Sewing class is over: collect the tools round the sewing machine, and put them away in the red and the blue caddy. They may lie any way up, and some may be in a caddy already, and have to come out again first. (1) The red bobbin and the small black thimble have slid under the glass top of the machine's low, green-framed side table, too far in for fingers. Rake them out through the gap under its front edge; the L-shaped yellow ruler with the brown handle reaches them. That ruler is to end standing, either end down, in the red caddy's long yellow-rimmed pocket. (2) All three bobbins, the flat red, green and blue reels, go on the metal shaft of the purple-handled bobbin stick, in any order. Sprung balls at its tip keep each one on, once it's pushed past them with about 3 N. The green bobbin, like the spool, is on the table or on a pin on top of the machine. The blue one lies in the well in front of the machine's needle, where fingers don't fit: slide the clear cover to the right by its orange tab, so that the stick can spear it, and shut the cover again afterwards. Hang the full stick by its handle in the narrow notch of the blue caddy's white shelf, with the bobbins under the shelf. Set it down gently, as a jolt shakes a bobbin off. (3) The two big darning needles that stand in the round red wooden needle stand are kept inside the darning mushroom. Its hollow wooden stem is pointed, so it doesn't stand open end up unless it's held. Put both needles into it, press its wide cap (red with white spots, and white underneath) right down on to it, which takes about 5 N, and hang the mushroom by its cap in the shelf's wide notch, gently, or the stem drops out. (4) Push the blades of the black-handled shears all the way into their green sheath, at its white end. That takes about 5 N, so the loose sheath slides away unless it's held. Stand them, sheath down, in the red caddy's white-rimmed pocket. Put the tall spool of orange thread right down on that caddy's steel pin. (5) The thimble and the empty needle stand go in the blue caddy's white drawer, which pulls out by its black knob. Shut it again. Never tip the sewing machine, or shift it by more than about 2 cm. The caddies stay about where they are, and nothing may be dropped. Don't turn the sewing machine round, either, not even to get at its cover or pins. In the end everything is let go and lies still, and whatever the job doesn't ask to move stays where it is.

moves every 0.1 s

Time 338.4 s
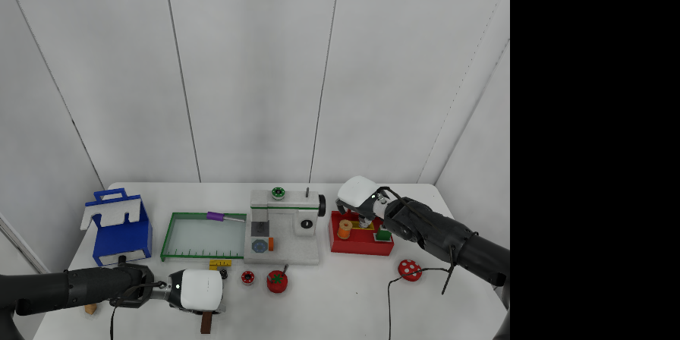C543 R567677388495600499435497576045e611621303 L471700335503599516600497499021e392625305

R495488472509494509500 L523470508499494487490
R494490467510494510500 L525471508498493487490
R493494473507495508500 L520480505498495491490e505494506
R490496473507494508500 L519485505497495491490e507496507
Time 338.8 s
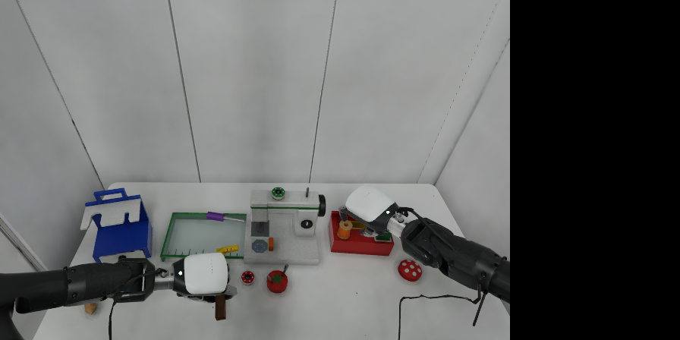C543 R565672378483598511431480569041e620622293 L478690339518597514598481509021e392624305

R485493471509494509500 L521485508496494490490
R486496473507495507500 L519487507496496492490
R484498474506495507500e509516481 L520490506496496492490
R478496474508494509500e507520482 L521492506494495491490
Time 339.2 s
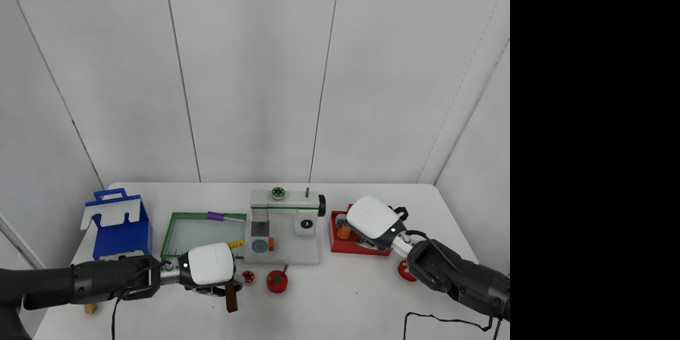C543 R559669369471594520428465560041e624626286 L485684341528595510594470517021e394625307

R478498474507494509500 L520492506495495491490
R476501474506495508500 L518495505495496492490
R473500475506495508500 L518495504494496491490
R469500474507494509500 L518495505493495491490
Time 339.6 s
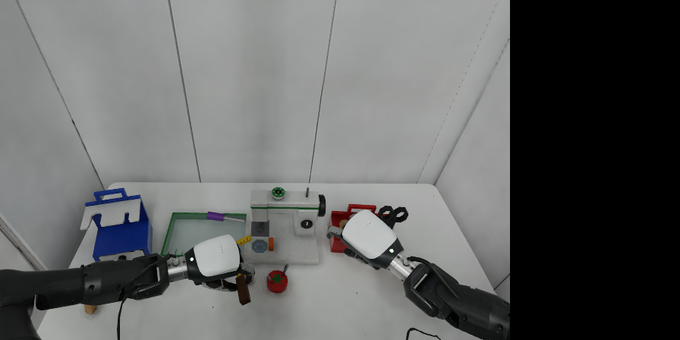C543 R550667360460587528429451551041e625632281 L492681343539592504588461526021e396629308

R478501482504496506500e498527490 L513497503495497494490
R477502483503496506500e496532490 L513497503496497494490
R473501481505496508500 L515494504494496493490
R467503477506495509500 L518493505493496491490
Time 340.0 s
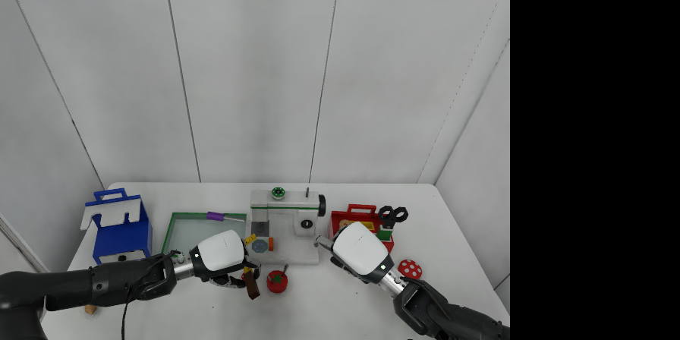C543 R540667353451581532431442542041e623642279 L497679345548588500583455534021e398632309

R478503484503497506500 L512496503496498494490
R477504485502497505500e489533490 L510498502497499496490
R472504483504496505500e485541488 L510497502496498495490
R466506478503495508500 L511494504496498494490
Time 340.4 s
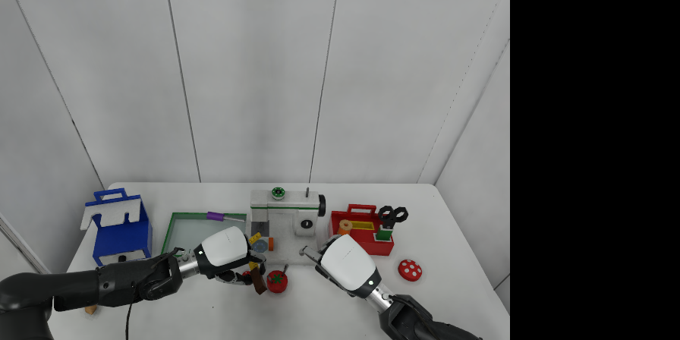C543 R530667347444575535433434534041e619654277 L501677346554584497578451538021e400634310

R476506484501497506500 L508497502498499496490
R476503486503497505500 L505499501
R474501487505497505500e478537488 L503500500
R471502486504497507500e474542484
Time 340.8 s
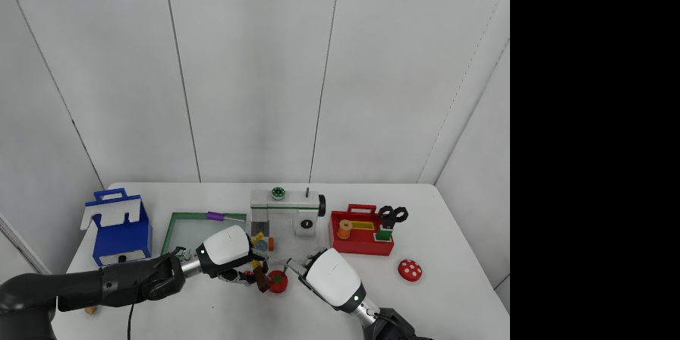C543 R520667342438569537435428526041e613664275 L502676346556583496577450539021e401635311

R478504489501499507500
R483504491501499504500
R486502493502499503500e483522488
R488502494e482523486
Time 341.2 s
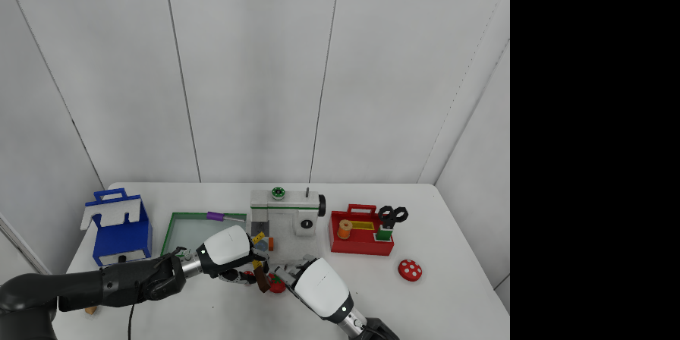C543 R514668338434565538439424522041e606673271 L502676346556583496577450539021e401635311

R491504496500499502500
R494503497
R494502497500499501500e487514489
R493501496501499502500e485516487
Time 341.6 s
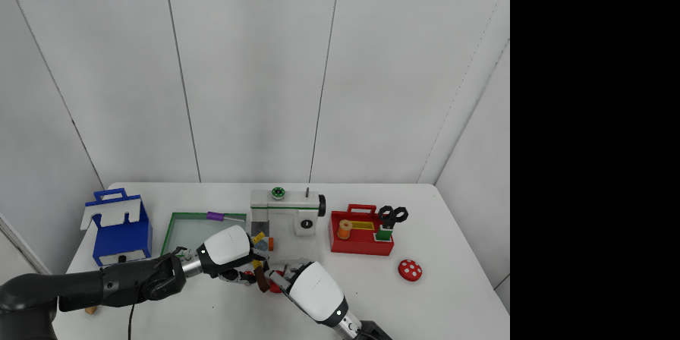C543 R511668336432564537439423520041e602678268 L502676346556583496577450539021e401635311

R493502497
R496503499 Le501495502
R498501499 Le501495502
Re496504496
